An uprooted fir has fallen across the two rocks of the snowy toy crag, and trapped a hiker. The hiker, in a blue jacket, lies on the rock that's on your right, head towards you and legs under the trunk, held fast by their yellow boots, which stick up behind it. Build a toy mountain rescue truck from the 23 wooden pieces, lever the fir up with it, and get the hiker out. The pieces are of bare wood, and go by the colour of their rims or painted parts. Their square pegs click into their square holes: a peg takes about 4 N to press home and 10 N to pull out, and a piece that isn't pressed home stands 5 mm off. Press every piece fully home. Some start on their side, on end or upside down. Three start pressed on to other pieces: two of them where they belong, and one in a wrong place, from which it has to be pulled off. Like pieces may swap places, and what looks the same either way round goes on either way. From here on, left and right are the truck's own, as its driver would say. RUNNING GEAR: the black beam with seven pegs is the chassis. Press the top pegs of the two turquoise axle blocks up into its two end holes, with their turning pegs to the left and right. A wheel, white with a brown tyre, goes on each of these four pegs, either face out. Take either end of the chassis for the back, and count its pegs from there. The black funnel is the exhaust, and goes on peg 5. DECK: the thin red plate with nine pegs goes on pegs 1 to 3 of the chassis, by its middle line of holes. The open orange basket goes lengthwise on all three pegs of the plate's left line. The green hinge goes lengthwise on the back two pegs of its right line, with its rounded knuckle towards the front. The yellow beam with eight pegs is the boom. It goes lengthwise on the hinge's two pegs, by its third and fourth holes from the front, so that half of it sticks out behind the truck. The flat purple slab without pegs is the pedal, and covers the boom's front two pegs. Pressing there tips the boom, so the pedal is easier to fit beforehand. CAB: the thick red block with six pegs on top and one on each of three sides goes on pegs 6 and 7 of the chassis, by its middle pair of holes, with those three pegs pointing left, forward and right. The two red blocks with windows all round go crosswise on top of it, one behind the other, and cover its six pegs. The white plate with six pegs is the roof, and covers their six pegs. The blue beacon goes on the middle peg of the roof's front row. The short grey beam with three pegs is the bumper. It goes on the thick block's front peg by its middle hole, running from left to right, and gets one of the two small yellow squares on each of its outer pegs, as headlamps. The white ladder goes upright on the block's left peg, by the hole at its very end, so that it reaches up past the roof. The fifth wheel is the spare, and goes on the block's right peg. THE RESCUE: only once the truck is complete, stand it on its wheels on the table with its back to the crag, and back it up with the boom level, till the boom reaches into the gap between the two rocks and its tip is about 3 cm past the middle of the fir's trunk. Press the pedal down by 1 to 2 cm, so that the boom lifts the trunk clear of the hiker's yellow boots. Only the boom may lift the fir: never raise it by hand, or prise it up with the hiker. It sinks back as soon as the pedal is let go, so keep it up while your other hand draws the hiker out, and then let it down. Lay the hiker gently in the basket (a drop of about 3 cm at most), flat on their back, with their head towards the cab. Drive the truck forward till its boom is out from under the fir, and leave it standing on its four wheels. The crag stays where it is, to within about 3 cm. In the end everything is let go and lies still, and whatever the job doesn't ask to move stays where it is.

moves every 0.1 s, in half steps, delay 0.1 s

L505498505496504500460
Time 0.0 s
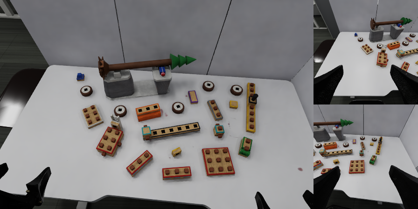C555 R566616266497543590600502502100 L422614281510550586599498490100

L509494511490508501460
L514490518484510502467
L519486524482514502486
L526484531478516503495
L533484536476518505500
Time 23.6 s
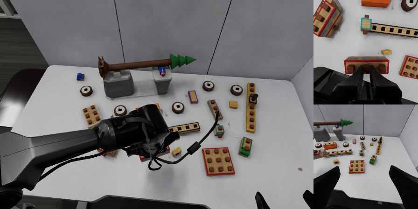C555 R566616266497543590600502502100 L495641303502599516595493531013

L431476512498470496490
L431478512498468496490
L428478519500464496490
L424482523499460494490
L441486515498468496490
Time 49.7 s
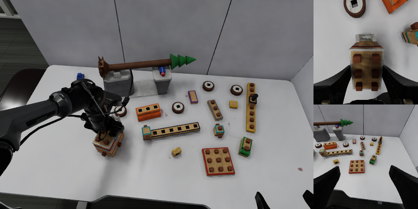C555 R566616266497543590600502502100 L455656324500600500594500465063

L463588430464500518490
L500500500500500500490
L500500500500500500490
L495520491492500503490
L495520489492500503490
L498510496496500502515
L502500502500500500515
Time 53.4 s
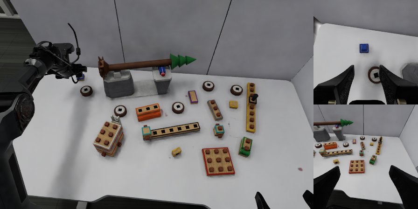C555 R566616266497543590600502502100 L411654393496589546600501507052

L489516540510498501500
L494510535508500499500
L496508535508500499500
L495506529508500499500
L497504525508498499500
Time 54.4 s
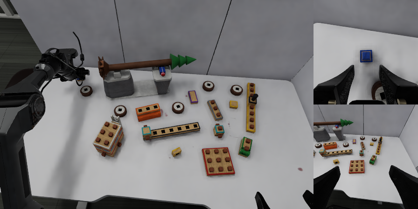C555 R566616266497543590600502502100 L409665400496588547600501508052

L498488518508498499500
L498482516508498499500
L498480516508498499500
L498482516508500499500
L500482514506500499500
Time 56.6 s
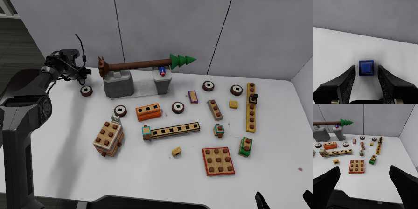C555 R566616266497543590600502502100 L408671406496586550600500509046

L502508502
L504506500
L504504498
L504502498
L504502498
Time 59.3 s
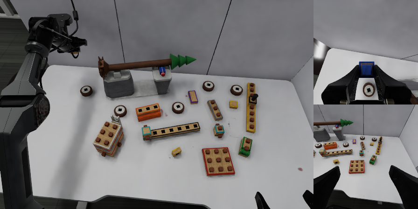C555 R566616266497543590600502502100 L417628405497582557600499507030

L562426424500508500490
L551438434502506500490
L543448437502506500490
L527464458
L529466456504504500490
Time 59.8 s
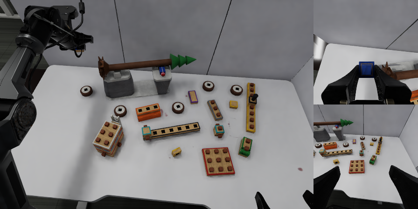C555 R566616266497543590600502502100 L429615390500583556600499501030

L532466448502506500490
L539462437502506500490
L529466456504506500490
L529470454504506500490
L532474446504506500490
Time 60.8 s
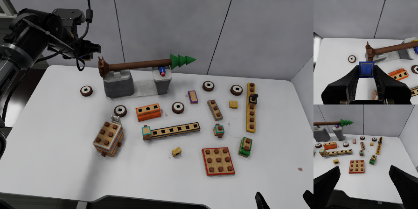C555 R566616266497543590600502502100 L443606366505583555600499492030

L528480450504506500490
L524486449504508498490
L525494441504508498490
L532500428504510500490
L524496451504508500490
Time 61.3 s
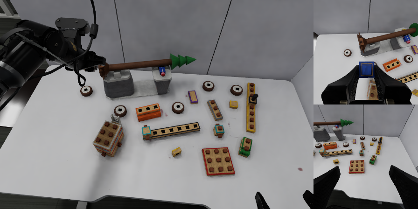C555 R566616266497543590600502502100 L449605354508583555599499486030

L520506451502508500490
L520518445502510500490
L524528433500512500490
L519518453502508498490
L517526460500508498490
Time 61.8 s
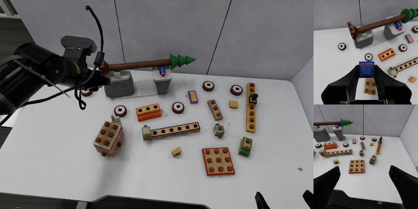C555 R566616266497543590600502502100 L453609341512584554598500479030

L517538458500510500490
L520552449498512502490
L514536464500508500490
L510538469500508500490
L510546465500508500490
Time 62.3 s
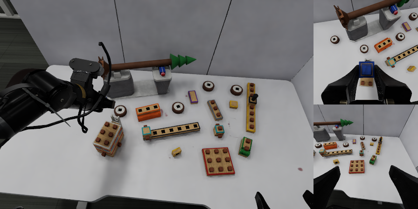C555 R566616266497543590600502502100 L456618331514585550596500473030

L513560458500510500490
L511542471500508500490
L508546481
L505556487502504500490
L505564487
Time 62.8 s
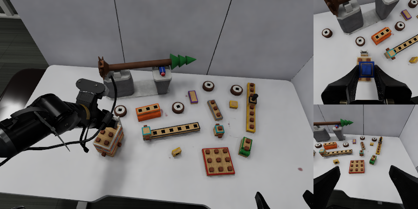C555 R566616266497543590600502502100 L458630324516586548595500468031

L505552493502504498490
L506546499
L504542504
L502540504
L500534504
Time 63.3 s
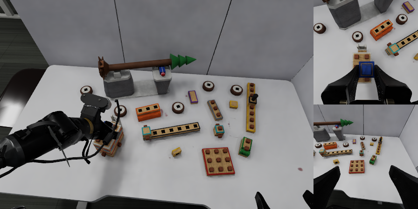C555 R566616266497543590600502502100 L458640321518586549594500466031

L500530504
L500526504
L500524504
L500522504
L500522504
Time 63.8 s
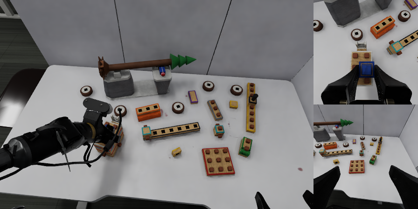C555 R566616266497543590600502502100 L458645321518585549594500466031

L498520504
L498514504
L498510502
L498506502
L498506502
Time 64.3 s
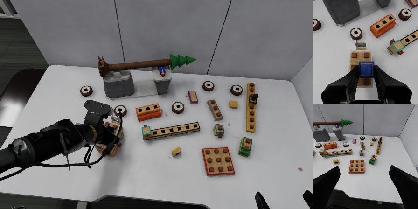C555 R566616266497543590600502502100 L458647321518585549594500465031

L498506502
L498506504
L500504502
hold
hold
hold
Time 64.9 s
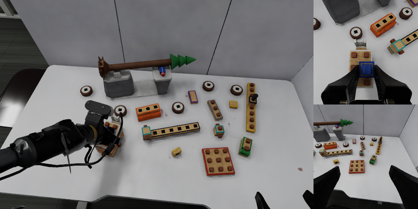C555 R566616266497543590600502502100 L458648321518586548594500465031

L500504502498500500490
L500508504
L500508504
L502506502
L502504502
hold
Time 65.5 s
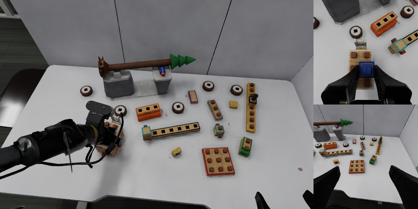C555 R566616266497543590600502502100 L458649322518586548594500466031

L498504498
L498504498
L498504498
hold
hold
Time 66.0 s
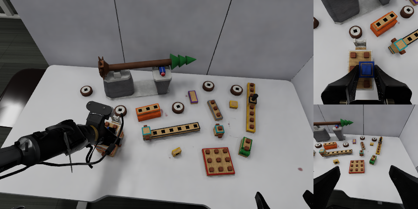C555 R566616266497543590600502502100 L458649322518586548594500465031

L500504500
L500504500
hold
L500502500
L500504500
L500506500
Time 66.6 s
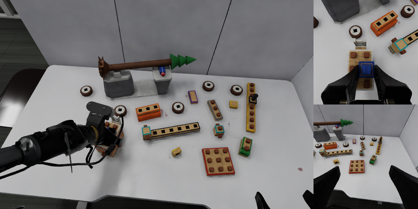C555 R566616266497543590600502502100 L458650322518586548594500465031

L500506500
hold
hold
hold
hold
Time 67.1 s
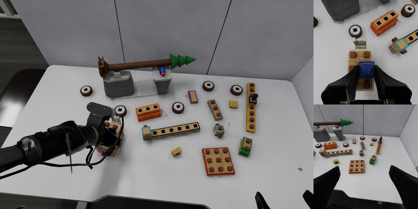C555 R566616266497543590600502502100 L458651322518586548594500465031

L500506500
L500514502
L496520496496498502490
L489524489493498507490
L480532482489496511490
L473540475486496514490
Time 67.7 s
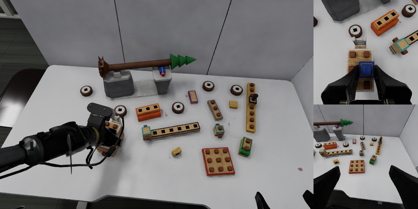C555 R566616266497543590600502502100 L459652322518586548594500466031

L471538475486496514490
L475534477487496512490
L475534477487496512490
L475532477487496512490
L475532477485496512490
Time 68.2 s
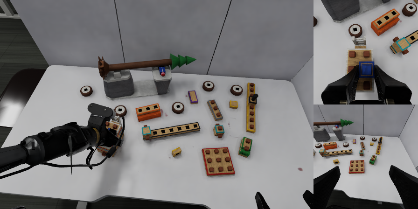C555 R566616266497543590600502502100 L458652322517586548594500466031

L484522486491498507490
L493510495496500502490
L498504498498500500490
L500500500500500500490
hold
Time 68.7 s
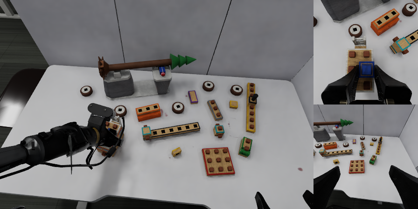C555 R566616266497543590600502502100 L458652322517586548594500465031

hold
hold
hold
L500502498498498500514
L500502498498500500506
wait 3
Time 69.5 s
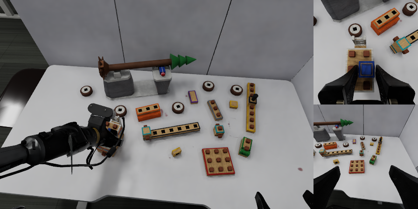C555 R566616266497543590600502502100 L459653322517586548594500466036

hold
hold
L495478493
L492458483502500500500
L494424466
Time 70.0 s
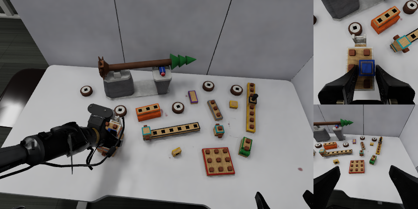C555 R566616266497543590600502502100 L458652321517587547594500466036

L497400458502504500500
L531414470498516504500
L561440487495528507500
L566462498495528507500
L575480501493530507500
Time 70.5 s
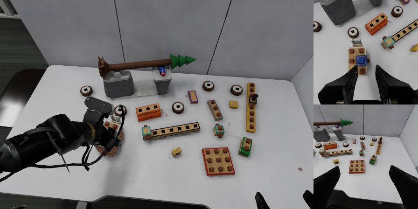C555 R566616266497543590600502502100 L461638316518588544591503458036

L583490500491532509500
L577492501493530507500
L578496499493532507500
L584500498493532507500
L580502497493530507500
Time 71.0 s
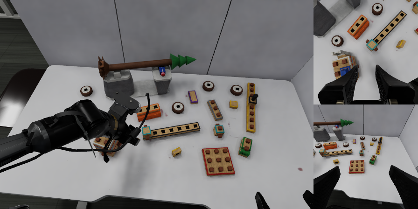C555 R566616266497543590600502502100 L476637317520592534580504440036

L582506492495532505500
L583508488493532505500
L579508487495532505500
L580512482495532505500
L582516480495532505500
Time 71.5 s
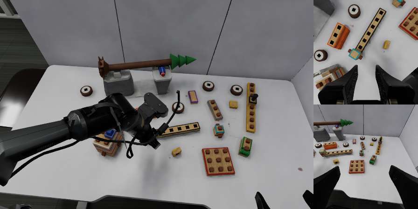C555 R566616266497543590600502502100 L494641315522595523563504423036

L580518478492532503500
L576528479494528503500
L572538479494526501500
L566540482496524500500
L551528488498518498500
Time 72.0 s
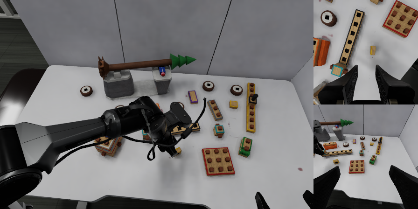C555 R566616266497543590600502502100 L507648312521597513549501413036

L538524496502510496500
L529522503504504496500
L525522505504502496500
L523520503
L521516504
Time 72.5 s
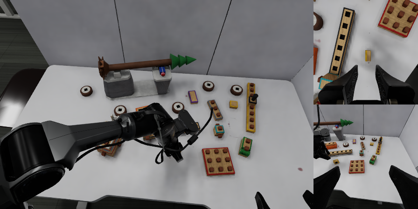C555 R566616266497543590600502502100 L511656311521597511544500410036

L518512502
L516510502
L516510502
L514512500
L512510501
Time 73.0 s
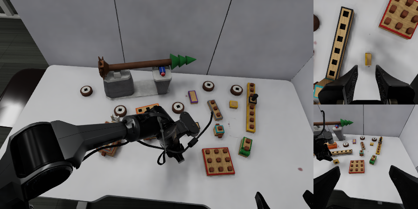C555 R566616266497543590600502502100 L513659312522597511544500410036

L512504499
L510500497
L508496497
L508496497
L508496497
L506496497
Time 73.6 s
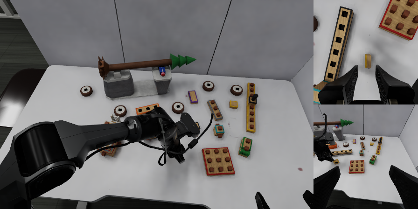C555 R566616266497543590600502502100 L513661312522597511544501410036

L504498500
hold
hold
hold
L504512502500500500493
L506524503500498500493
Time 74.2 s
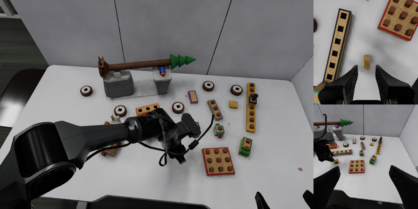C555 R566616266497543590600502502100 L514660312523597512543501410035

L508530503
L506528501
L504524502
L504522504
L504522504
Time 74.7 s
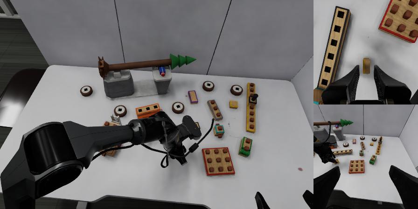C555 R566616266497543590600502502100 L516665312523597512544500410030

L502518504
L502514504
L504514504
L502510504
L502508504
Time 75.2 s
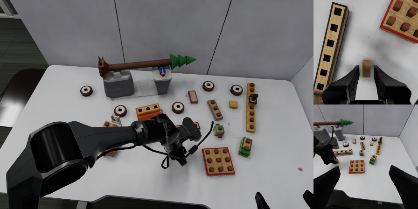C555 R566616266497543590600502502100 L516668312523597512544500410030

L502504504
L502502504
hold
hold
L502500504500500498471
L502500502500500498471
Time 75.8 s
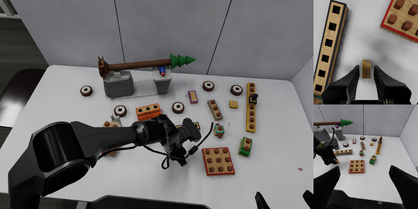C555 R566616266497543590600502502100 L516669312522597511544500410023

L502498502500500498486
L500498502500500500486
L500498502500500500486
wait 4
R498500502498496496460 L500488502502502500490
R494500503493492493460 L503478506506506499490
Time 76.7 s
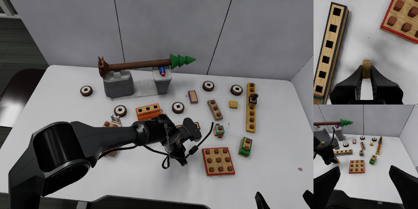C555 R566616266497543590600502502085 L517669313523597512544501410015

R493502507490486487466 L505478511512512497490
R489502507488482483485 L508480517517520494490
R485502510486478482495 L515480520525528493490
R483502510484474480500 L515482522531532490490
R482502514483468478500 L516482520533534490490
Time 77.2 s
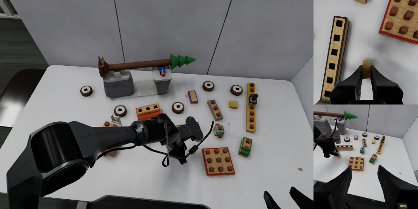C555 R565616268493551586599491514052 L519667316528594519532509406015

R480502515481466476500 L520482516533538490490
R478504517481462476500 L523480511533538492490
R478504517483460476500 L523478507533540492490
R480506516483460476500 L525476503533540490490
R480504516485460476500 L526474499533540490490
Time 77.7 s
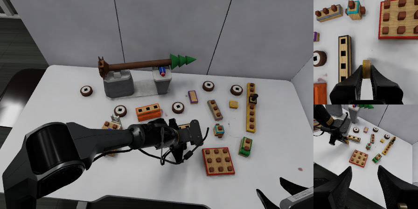C555 R561617271482562576590479537052 L522665319538588529510527404015

R482506518485460476500 L528472495533540490490
R484508518487458475500 L527472491533540490490
R484508518487456477500 L529472487533542490490
R480508518488454481500 L528470485533542490490
R474508517488454485500 L528470479533542490490
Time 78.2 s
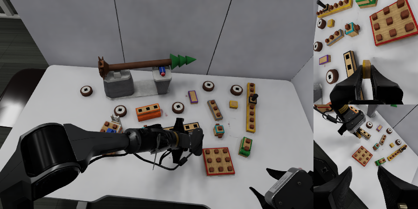C555 R558619275473574562568469566052 L527662319553578534484549414015

R474510517488454485500 L527468475533540490490
R474510517490454487500 L526468469531540488490
R474512517490452487500 L526468467531542488490
R474514517491450491500 L526468461531542488490
R472514515491450491500 L525468457529542489490
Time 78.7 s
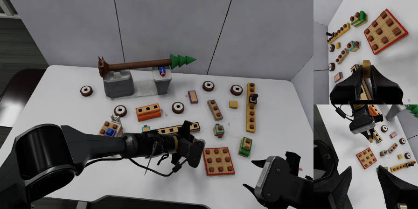C555 R554621279465581548544469584052 L532658316565568533468565431015

R469516514491450493500 L523466453529540487490
R469518514491450495500 L520466449529542487490
R467522510492450499500 L520466445528542485490
R466524506490450499500 L517466442528542485490
R459534481482458504500 L515468440526540485490
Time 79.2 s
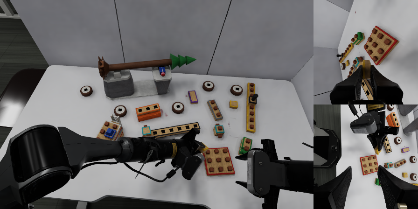C555 R550625283457585531512472595052 L536653308578557525457579456015

R455544459477468507500 L511468440524538485490
R460540454477480507500 L508472449519530488490
R474528465482488504500 L505472443520532485490
R485514480488494503500 L504470435522536485490
R493506489492498503500 L501468425524540483490
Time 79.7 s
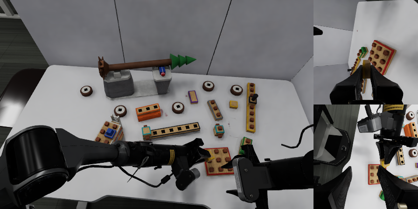C555 R544631279452587515495480598052 L538649300587547514456588479015

R493506491492498503500 L499466422524540481490
R493506491492498503500 L499472442516530486490
R493506491492498503500 L496474446512526486490
R495504491494500503500 L494476448511524487490
R497502494 L492478449511524487490
